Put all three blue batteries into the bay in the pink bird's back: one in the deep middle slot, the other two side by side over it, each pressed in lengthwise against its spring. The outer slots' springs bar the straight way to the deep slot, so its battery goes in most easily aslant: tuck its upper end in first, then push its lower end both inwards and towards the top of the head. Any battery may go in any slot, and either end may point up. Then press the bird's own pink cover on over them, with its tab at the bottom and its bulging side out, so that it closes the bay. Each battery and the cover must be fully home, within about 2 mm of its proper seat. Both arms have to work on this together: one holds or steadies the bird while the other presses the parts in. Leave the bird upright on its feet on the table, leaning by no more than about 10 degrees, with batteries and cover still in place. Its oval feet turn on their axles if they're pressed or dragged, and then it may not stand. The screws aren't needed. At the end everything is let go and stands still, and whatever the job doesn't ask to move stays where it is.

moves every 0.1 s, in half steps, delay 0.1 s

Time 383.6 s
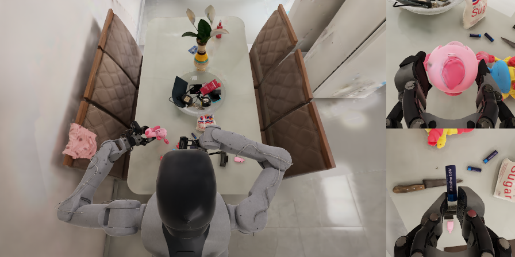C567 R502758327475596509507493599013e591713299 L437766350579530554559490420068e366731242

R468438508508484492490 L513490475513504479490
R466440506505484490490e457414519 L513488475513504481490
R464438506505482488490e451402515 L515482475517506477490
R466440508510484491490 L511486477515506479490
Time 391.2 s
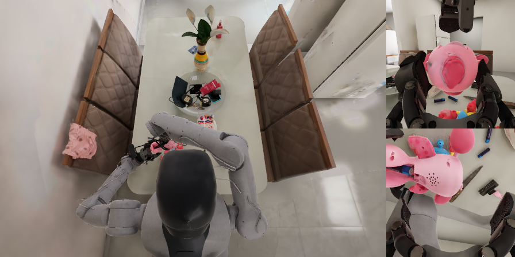C567 R470744333508599507584489553120e534665295 L450753326580448531537500407067e376747242

R508506508498520502500
R508504508498524502500
R510504507498524504500e502492494
R508504508500520502500e500488492
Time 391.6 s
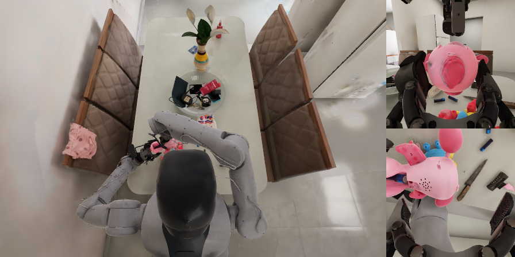C567 R471745334506600503592493539120e535666296 L450753326580448531537500407067e376747242

R511502509502516498500
R502500502500508500500
hold
hold
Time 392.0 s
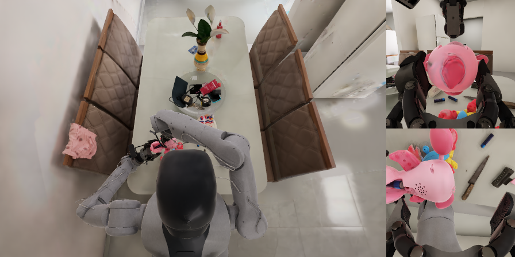C567 R473746335508600503594492533120e535665295 L450753326580448531537500407067e376747242

hold
R496504502
R494508500
R496508498
R496510498
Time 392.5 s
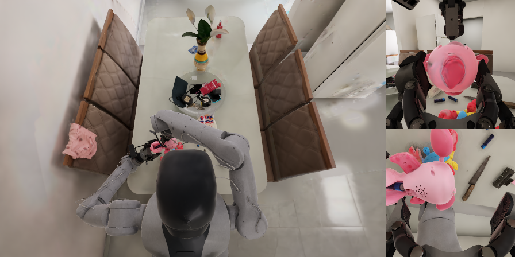C567 R472746335507600503594492532120e534666295 L450753326580448531537500407067e376747242

R494512496e488496493
R492514494498498500500e485496491
R498506500
R498506502
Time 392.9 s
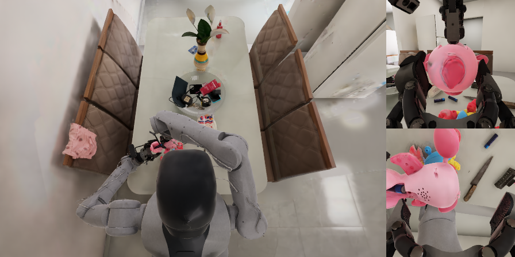C567 R471749334507600502594493533120e533666295 L450753326580448531537500407067e376747242

R496508502
R494512500
R496508498
R496508498
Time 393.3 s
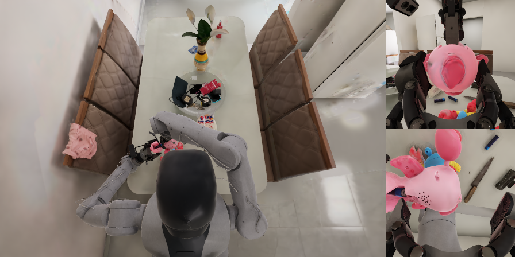C567 R471750334507600502594493533120e532667295 L450753326580448531537500407067e376747242

R496512500
R494514498
R496508498e490498495
R494506498e490496493
